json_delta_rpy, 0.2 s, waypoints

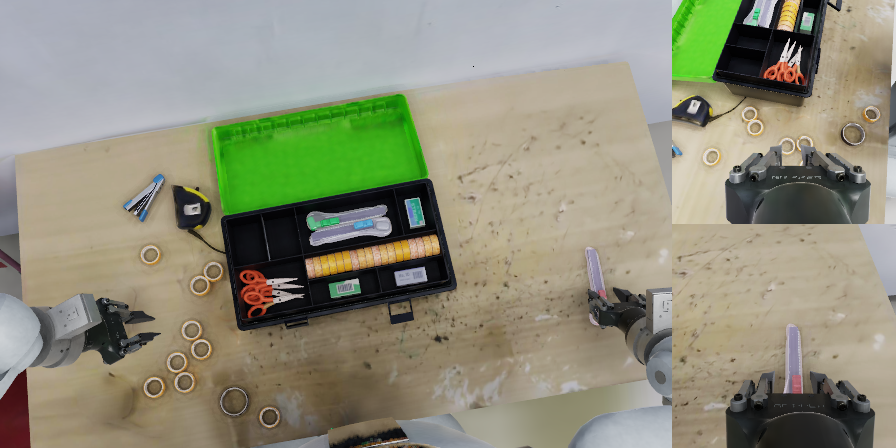R 243 -474 38, 53 -6 -85, -12 -99 0, 42. L 307 273 177, 10 -44 -89, -98 -20 0, 23. Camera 95 28 1340, 26 -5 -96, -19 -98 0

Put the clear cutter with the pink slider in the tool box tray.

{"right": {"position": {"x": 3.1, "y": -1.0, "z": -10.2}, "rotation": {"roll": -0.1, "pitch": 0.1, "yaw": 0.1}, "grip": 0.43}, "left": {"position": {"x": -0.1, "y": -0.1, "z": 0.0}, "rotation": {"roll": -0.1, "pitch": 0.1, "yaw": 0.0}, "grip": 0.22}}
